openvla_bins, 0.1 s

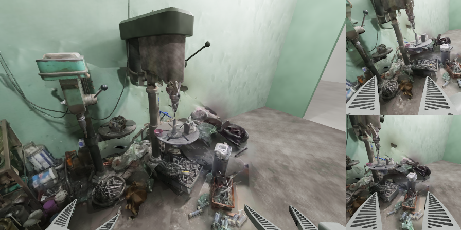R 280 276 404, 1 -6 100, 100 2 0, 119. L -226 281 404, 3 -5 100, 95 32 -1, 119. Base. Camera 546, 1 -91 -42

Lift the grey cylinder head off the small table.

128 128 128 128 128 128 253 128 128 128 128 128 128 252 132 129 127
